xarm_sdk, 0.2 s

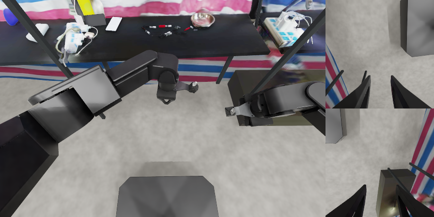R 457 -269 86, 27 3 -96, 96 10 27, 46. L 543 3 65, 0 0 -100, -99 14 0, 32. Base. Camera 219 23 556, 50 0 -87, -1 -100 0
right.set_servo_cartesian([457.2, -268.6, 86.4, 164.3, -0.1, 95.7])
right.set_gripper_position(394)
left.set_servo_cartesian([543.3, 2.9, 65.1, 179.9, 0.2, -98.3])
left.set_gripper_position(271)
base.move(0.0, 0.0, 0.0)

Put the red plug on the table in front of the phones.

right.set_servo_cartesian([457.2, -268.6, 86.4, 164.3, -0.2, 95.7])
right.set_gripper_position(396)
left.set_servo_cartesian([543.4, 2.9, 65.2, 180.0, 0.1, -98.3])
left.set_gripper_position(274)
base.move(10.0, -1.3, 0.1)
